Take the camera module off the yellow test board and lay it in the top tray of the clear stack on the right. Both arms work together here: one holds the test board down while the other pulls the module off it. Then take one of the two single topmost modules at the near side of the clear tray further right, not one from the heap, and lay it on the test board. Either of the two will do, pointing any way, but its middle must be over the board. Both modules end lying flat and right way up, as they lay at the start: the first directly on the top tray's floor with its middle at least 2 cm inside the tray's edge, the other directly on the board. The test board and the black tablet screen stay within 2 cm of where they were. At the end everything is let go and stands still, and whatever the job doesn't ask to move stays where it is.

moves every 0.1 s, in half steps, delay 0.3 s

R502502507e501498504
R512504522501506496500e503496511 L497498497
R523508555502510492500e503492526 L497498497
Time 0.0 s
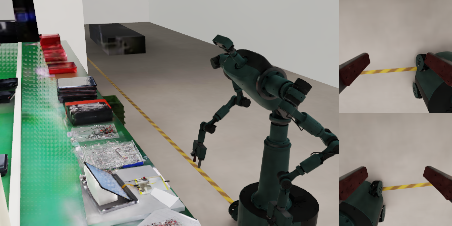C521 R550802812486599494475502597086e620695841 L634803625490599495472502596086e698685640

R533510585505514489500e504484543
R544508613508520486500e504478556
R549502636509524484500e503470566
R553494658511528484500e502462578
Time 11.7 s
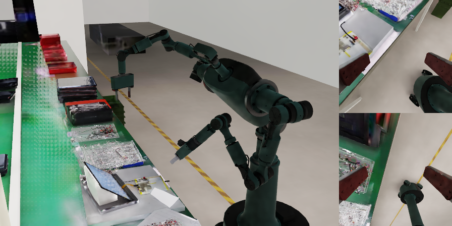C521 R428682812500600501576500565086e496584813 L510696628444574536554500584086e592701586

B515512504
B515512504
B515512505
B515512504
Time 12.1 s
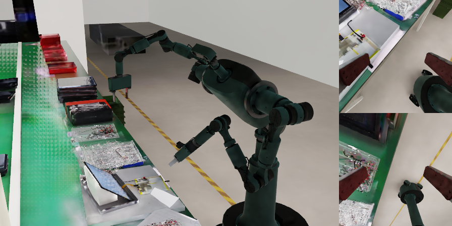C521 R425682806500600500575500566086e493584808 L508696623443574536553500585086e591701581

B515512504
B515512504
B515512504
B515512505
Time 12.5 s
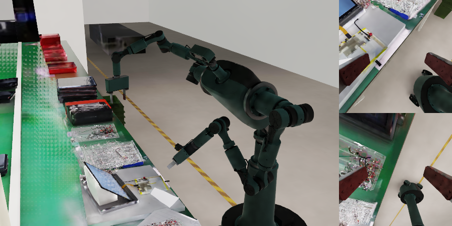C521 R422682799500600500575500566086e489584802 L506696617443574535552500585086e589701576

B515512505
B515512504
B515512504
B515512504
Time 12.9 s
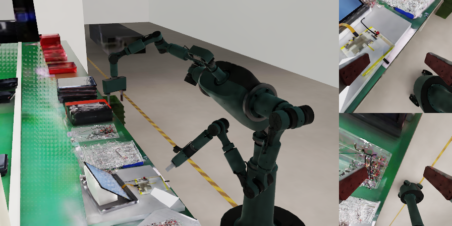C521 R418682793500600500574500567086e486584796 L504696611443574535552500586086e588701571

B515512504
B515512504
B515512504
B515511504
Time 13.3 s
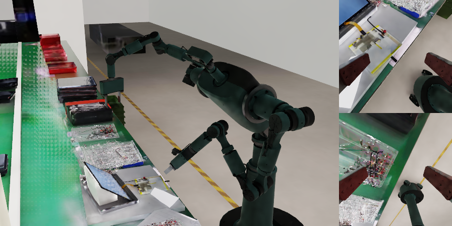C521 R415682787500600500574500568086e483584791 L503696606443574534551500586086e586701566

B515511504
B515512505
B515512505
B515512504
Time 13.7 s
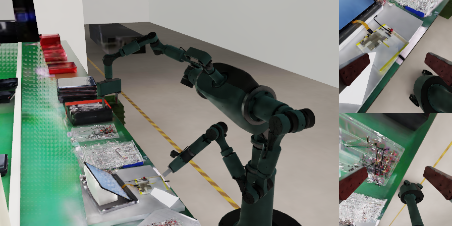C521 R412682780500600500573500568086e480584784 L501696600442574534550500587086e585701561

B511509503
B507505502
hold
hold
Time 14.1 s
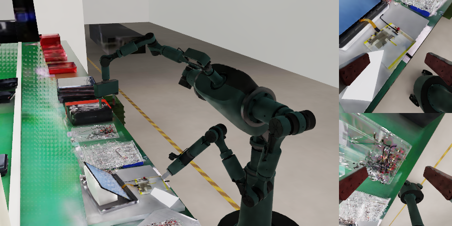C521 R409682774500600500573500569086e477584779 L500696595442574533549500587086e584701556

hold
hold
hold
L490504506e496498503
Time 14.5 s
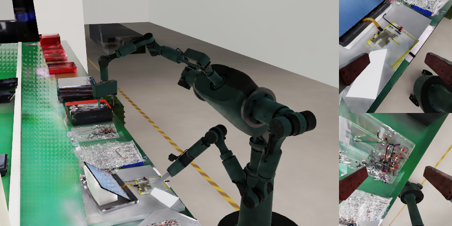C521 R407682771500600500572500569086e475584776 L499696592442574533549500587086e583701555

L469516523e490496511
L450530540e485492517
L442536547e483492521
L448534544e484492519
L468524529e489494513
L488510512e496498505
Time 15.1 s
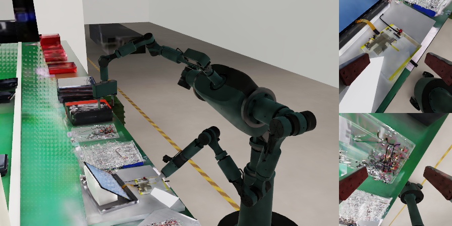C521 R407682771500600500572500569086e475584776 L493700597442575532549500587086e582700556

hold
hold
hold
hold
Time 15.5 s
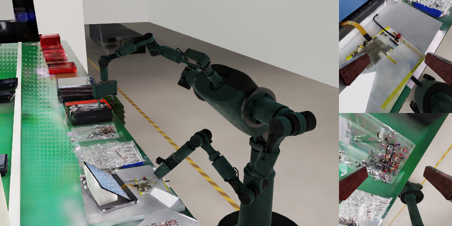C521 R407682771500600500572500569086e475583776 L486706603442575532549500587086e580699559

R496498494e499498497
R484492477502494501500e488492483
R470486452505490504500e477486465
R459480425506486505500e466480446
R452480397509480504500e456480426
R449482369508478506500e451480408
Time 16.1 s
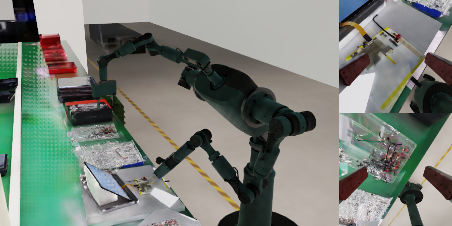C521 R405681768499600502571499571086e473583773 L486706604442575533549500587086e580699559

R453486343508474506500e450482390
R463496318506470505500e453488376
R480506296507466503500e459494363
R502516282505466503500e468502354
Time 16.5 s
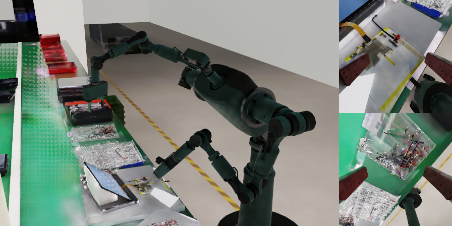C521 R395677744494600507560498580086e465578757 L485706604442575533550500587086e580699559

R528530270502464501500e481508349
R556540267501464498500e493516348
R582548269501464498500e506522348
R607554281500464496500e518528356
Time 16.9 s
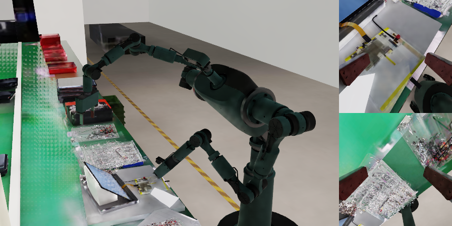C521 R392678706490599509541496591086e457577731 L485706604442575533550500587086e580699559

R629556296499464493500e529532365
R641556317497466492500e538532379
R649552341495470491500e546530391
R647544369496474489500e549526408
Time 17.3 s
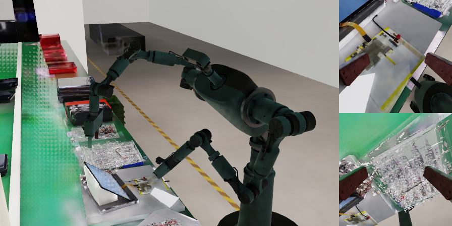C521 R409688656489599507515495599086e458582699 L485706604442575533549500587086e580699559

R634536396498478490500e545526426
R613530421497482492500e539520443
R586520446498486495500e531514459
R551510469499492497500e518508477
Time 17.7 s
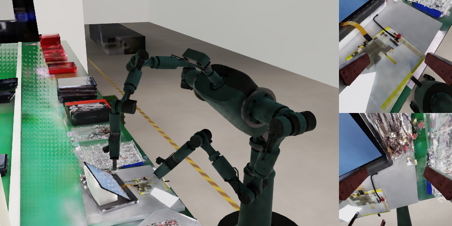C521 R443700618496600502491498600086e468589674 L486706603442575533549500587086e580699559

R517504488e506502492
hold
hold
hold
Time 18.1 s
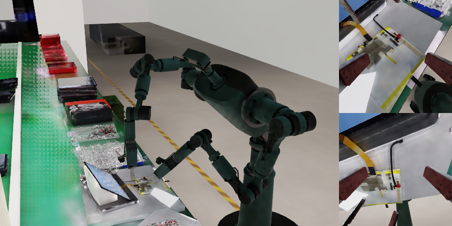C521 R459704607500600500482500598086e474591666 L486706603442575532549500587086e580699559

hold
R500508500500500500460 L499504497500500500460
R500514500500500500460 L499510497500500500460
R501514498500500500460 L498510499500500500460e514502527
R499512497500500500475 L498510499501500498467e517500535
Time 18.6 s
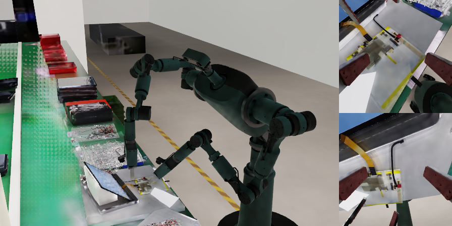C521 R459704607500600500482500598079e474592665 L486706603442575533549500587078e580699559

R498512499500500500488 L500510500501500498481
R498510499 L500508500500500500494
R500510500 L498506499e513500524
R500508500 L500506500e514498531
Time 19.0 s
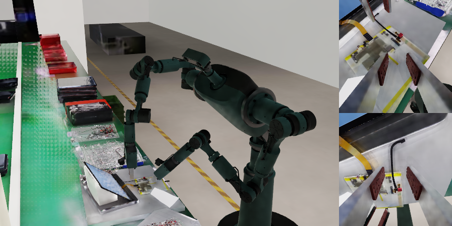C521 R459707607500600500482500598031e473594665 L485707603442574533549500587024e582699563

R500508500 L500506500
R499504497
R500504500 L500502500
R500506500 L500504500e510496525
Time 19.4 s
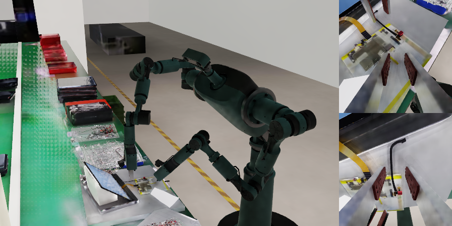C521 R459709607500600500482500598028e473595664 L485709603442574533549500587021e584699566

R500506500 L500504500e514496531
R500504500 L502504501
R501504498 L500504500
R501504498 L500504500
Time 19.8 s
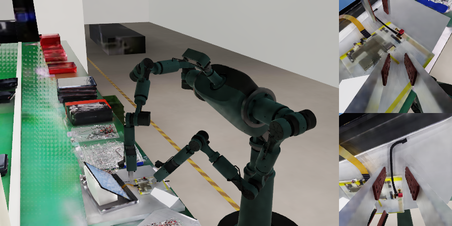C521 R458710607500600500482500598028e473596664 L485710603442575533549500587021e585699568

R500504500 L501504498e507496521
R500504500 L501504498e509494527
R500504500 L499504502
R500504500 L500504500
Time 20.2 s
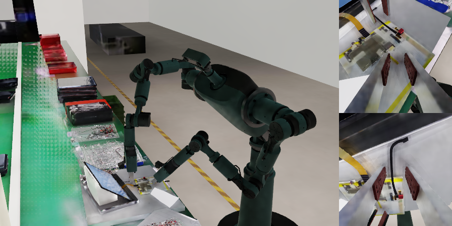C521 R459711607500600500482500598028e473597664 L485711603442574533549500587021e586699570

R500504500 L500504500
R500504500 L500504500
R500504500 L500504500e507496521
Le508494524
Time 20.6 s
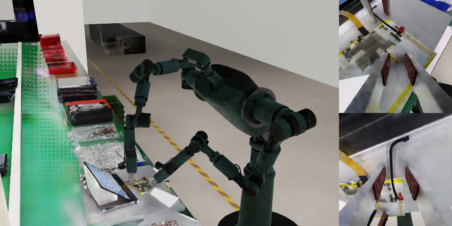C521 R458712607500600500482500598028e473597664 L484711603442574533549500587021e587699574

hold
hold
hold
hold
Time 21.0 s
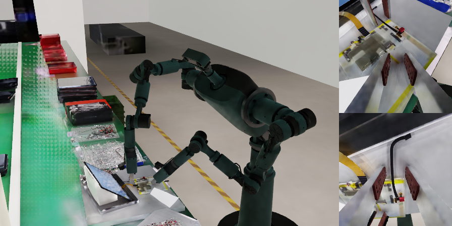C521 R459713607500600500482500598028e473598664 L484711603441574533549500587020e588698576

hold
R498500499500500500472
R500500500500500500472
R500500500499500502483
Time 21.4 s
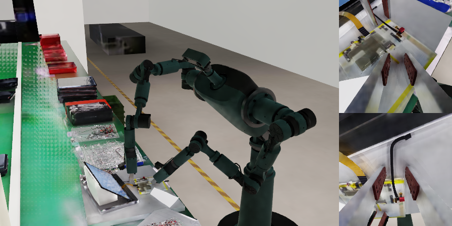C521 R459713607500600500482500598028e473598664 L484711603441574533549500587020e588698576

R501500498500500500483
R499500497500500500483
R500488500
R500476500
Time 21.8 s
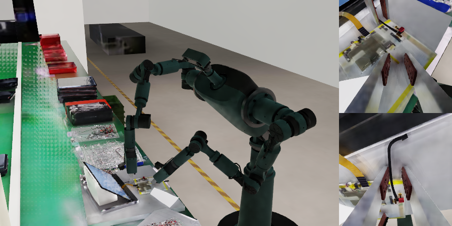C521 R458713607500600500482500598018e473598664 L484711603441574533549500587020e588698576

R498472499
R501480498
R505482504
R511478510
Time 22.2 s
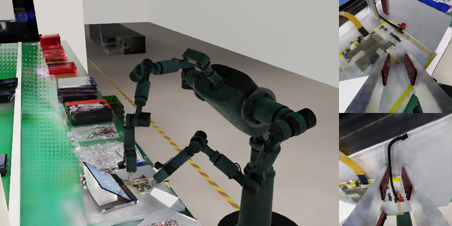C521 R458712608499600501482499598018e473597664 L484711603441574533549500587020e588698576

R510476511
R508476511
R508476511
R510476511
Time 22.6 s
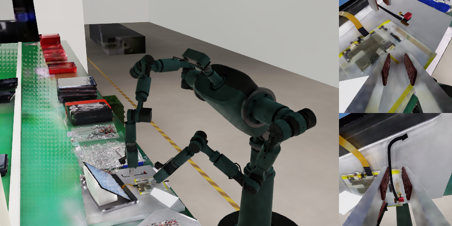C521 R460706608499600500482499598018e474592666 L484711603441574533549500587020e588698576

R510478511
R509478509
R505488504
hold
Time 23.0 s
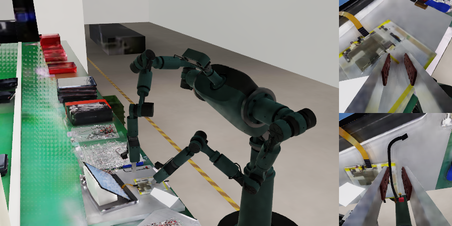C521 R462701611499600500482499598018e475586668 L484711603441574533549500587020e588698576

hold
hold
L510486494e501500498
L535456479497500501500e504502497
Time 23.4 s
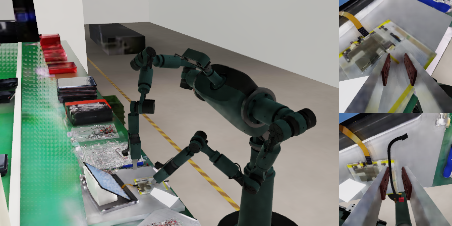C521 R463699612499600500482500598018e475584669 L484711603441574533549500587020e588698576

L559430464e507504499
L576424457e509504500
L577438460e509504500
L552462474502500501500e507502499
L520486490e503502499
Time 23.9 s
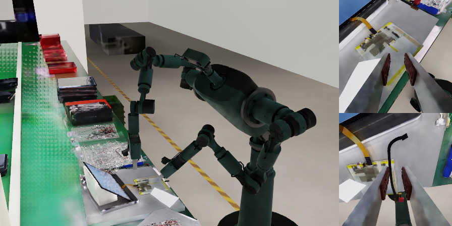C521 R462699612499600500482500598018e475584669 L494701597442575532549501587020e589698576

hold
hold
hold
hold
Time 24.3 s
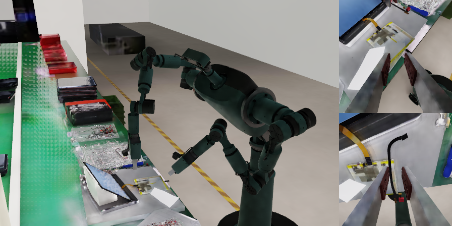C521 R462699612499600500482500598018e475584669 L503695593441574533549500587020e590699576

R485498508500504500490e491500509
R443498530498514499490e467504531
R394502564498528499490e442508561
R357506602498538499490e426512589
R343512637498546499490e422516611
R346518663500550500490e429520623
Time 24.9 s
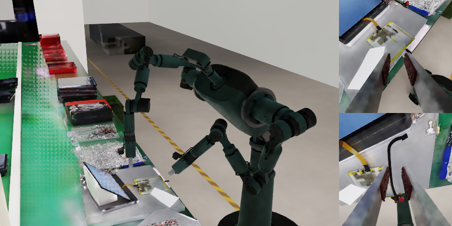C521 R454698616500600499490501599018e470584675 L503695593441574533549500587020e590699576

R364522674502546501490e443522626
R394522669503540499490e459520616
R425518641503534499490e475516592
R460510587500520500490e488508557
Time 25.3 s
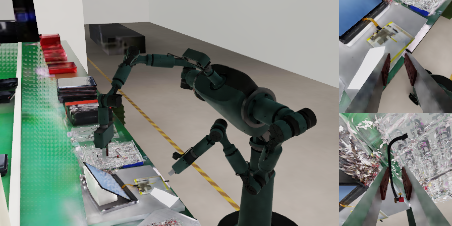C521 R421701646499600499524502597018e455588697 L503695593441574533549500587020e590699576

R487504532500506500490e496502522
R497502505
hold
hold
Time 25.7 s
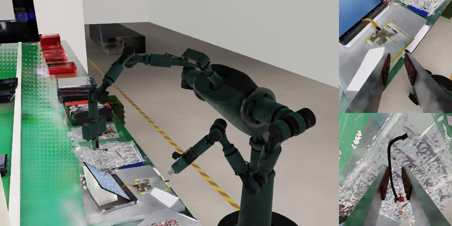C521 R408704673499600500543500590018e450591715 L503695593442574533549500587020e590699576

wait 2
R501510498e497506496
R500532500e494518493
R500536500e493522492
R502518501e497510496
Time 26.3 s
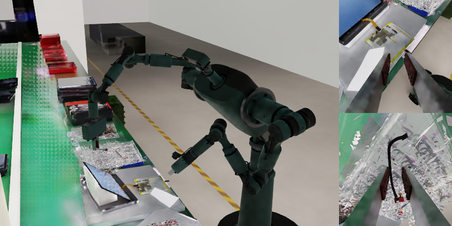C521 R408705673500600500544500590018e450591715 L503695593442574533549500587020e590699576

hold
hold
hold
hold
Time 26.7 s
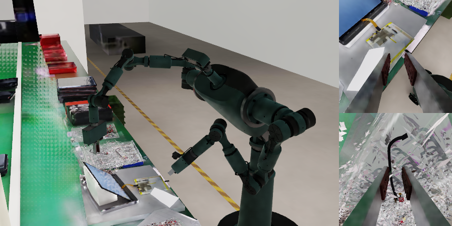C521 R408710673500600500543500590018e449594714 L503695593442574533549500587020e590699576

R499500497500500500514
R499500497500500500511
hold
hold
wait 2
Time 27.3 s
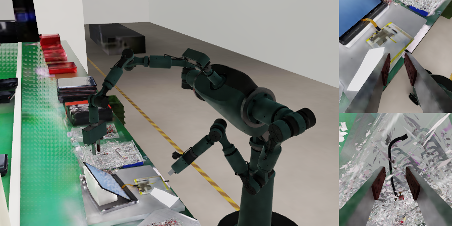C521 R408710673500600500543500590029e449594714 L503695593442574533549500587020e590699576

R500488500
R500476500
R500472500
R500472500
R498472499
R499472497
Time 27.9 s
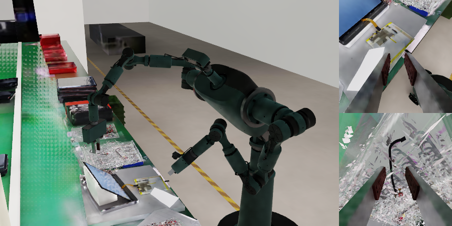C521 R408707673500600501543500590029e450592714 L503695593442574533549500587020e590699576

R501472498
R500476500
R498488499
hold
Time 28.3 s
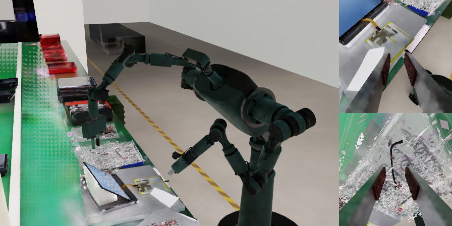C521 R408701673500600501544499590029e451589716 L503695593442574533549500587020e590699576

hold
hold
R492500521500504500500e498498513
R475502577501516503500e499496544
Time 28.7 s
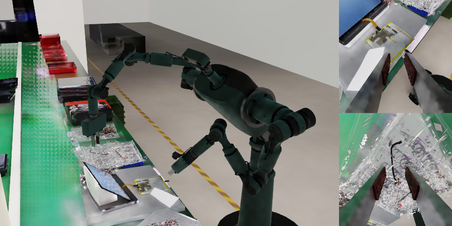C521 R408699673500600501544500590029e451588717 L503695593442574533549500587020e590699576

R458506644501530503500e502494583
R456512701501542503500e510494616
R476520737501550503500e523498636
R506526748500552500500e537502643
R534534732498550499500e547508636
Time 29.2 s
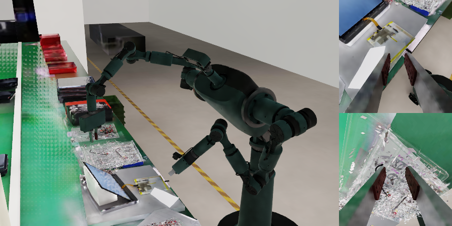C521 R403700687499600501553500585029e451587725 L503695592441574532549500587020e591699576

R552538699498544499500e551512618
R555532647497534496500e545512591
R540520584497520496500e530510552
R515508529498508499500e513502519
